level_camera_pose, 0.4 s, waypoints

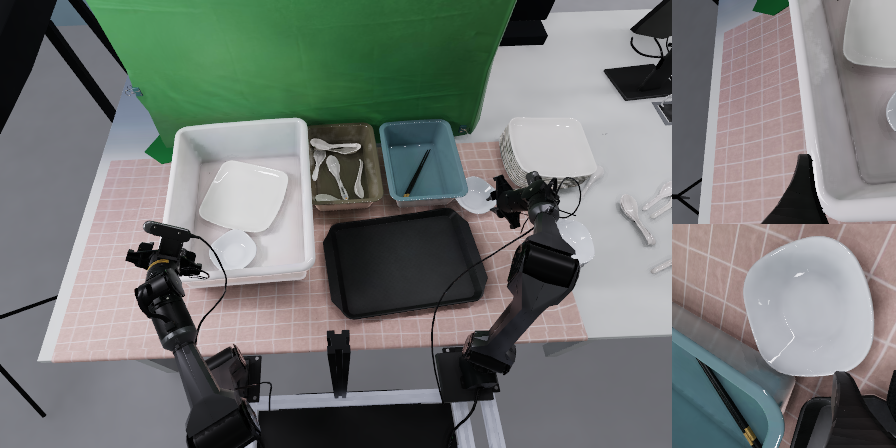R 431 945 586, -11 87 47, 33 48 -81, 25. L -387 792 373, -34 66 67, 88 48 -2, 60. Camera 1055, -1 87 48, 100 1 0
R608736396489587547533548419025 L403698343466566567588548498060

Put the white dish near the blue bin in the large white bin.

R609753399490587548533548419025 L403698343466566567588548498059
